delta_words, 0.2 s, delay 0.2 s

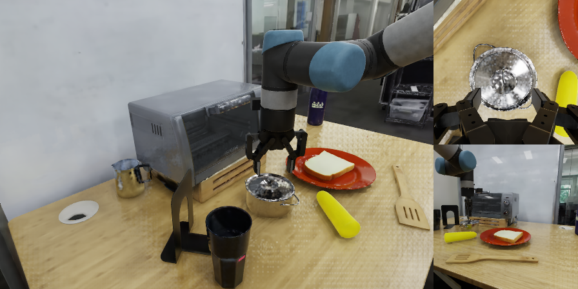R 129 313 543, 1 100 0, 100 0 8, 69. Camera 423, -1 41 91, 100 2 0

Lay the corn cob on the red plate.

R right 5 up 12 near 1 tipaway 0 open 1
